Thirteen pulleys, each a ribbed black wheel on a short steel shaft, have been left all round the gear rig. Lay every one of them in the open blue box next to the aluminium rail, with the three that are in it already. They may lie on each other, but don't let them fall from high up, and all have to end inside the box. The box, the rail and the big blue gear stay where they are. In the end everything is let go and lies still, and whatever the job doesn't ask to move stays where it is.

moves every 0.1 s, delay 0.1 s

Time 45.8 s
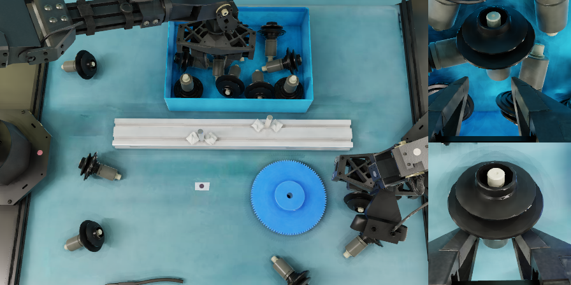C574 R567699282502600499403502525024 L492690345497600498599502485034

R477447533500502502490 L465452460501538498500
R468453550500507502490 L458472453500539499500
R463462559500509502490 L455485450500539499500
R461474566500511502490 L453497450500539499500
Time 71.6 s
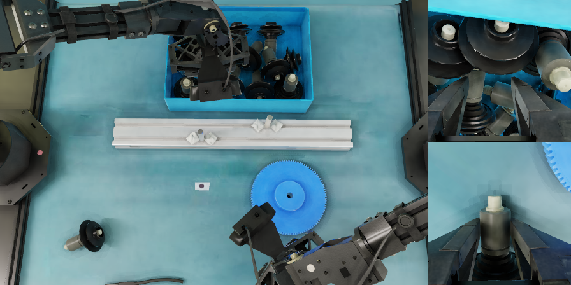C574 R524701241500600500575501567024 L488692340499600500401499487033

hold
L500481500500495500500
L500463500500490500500
R500486505 L499440496501482499500
R501472510 L498425492502476497500
R502460531499499501490 L485436475502474497500
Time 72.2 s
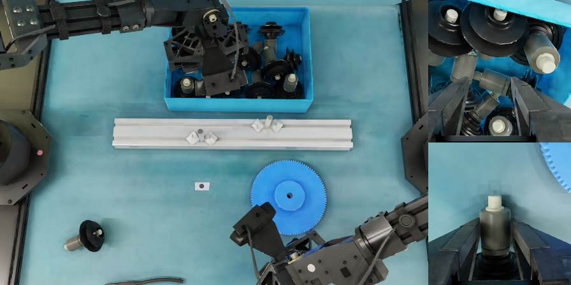C574 R525698241500600500574500567024 L486679338496600499406496466033

R502456552499498501490 L474452459501474497500
R502463572500495501490 L465477444501475498500
R505470579500492501490 L461495439501475499500
R507478580500487500490 L460505439501475498500
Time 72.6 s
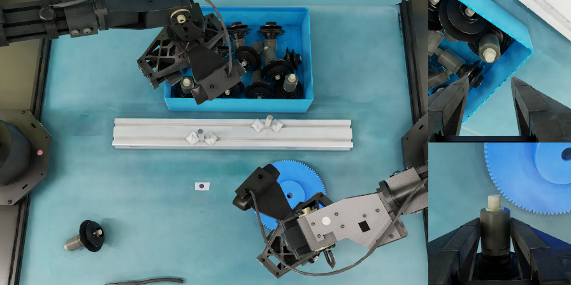C574 R526686258500600500569501572024 L477668325497600500422497438033

R508482580500483500490 L458508441500475499500
R508484580500481500490 L458509442500475499500
R509485580499481500490 L458510442500475499500
R509485580499481500490 L459511442500475499500
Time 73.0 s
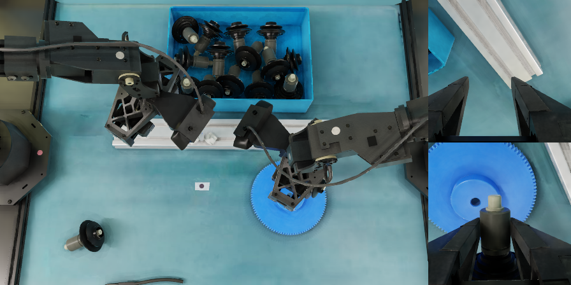C574 R528680286499600499549501587024 L462671304498600500449499414033

R509485580500481500490 L458512441500475499500
R509485580500481500490 L458512441500475500500
R507484580500481501490 L458513442500476500500
R505483581500481502490 L457513442501476500500
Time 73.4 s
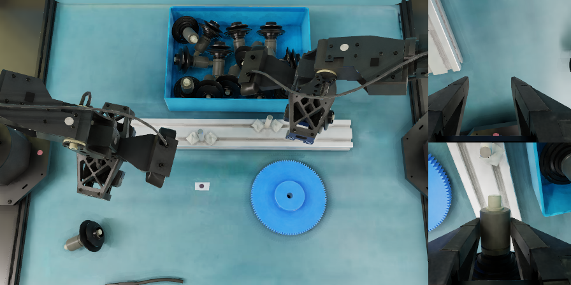C574 R533674317501600499520501598024 L445675281499600499487499401033

R505486581500481502490 L457513443501476500500
R505496580499482501490 L458514444500476500500
R505505580499481500490 L459514445500477500500
R503519561499485500490 L465512455501481500500
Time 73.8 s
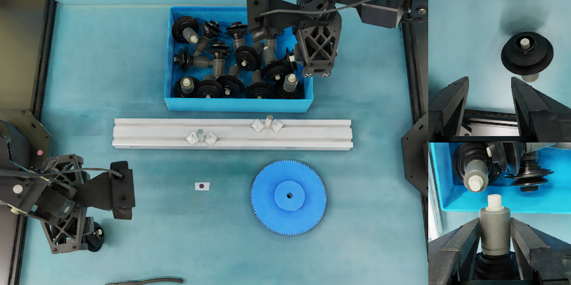C574 R535672345500600499493501600024 L431679261499600499523499403033

R502530541500488500490 L471510463501486500500
R498523520500493501490 L483508480501493501500
R497511510 L493507493
R498504504 L498506500
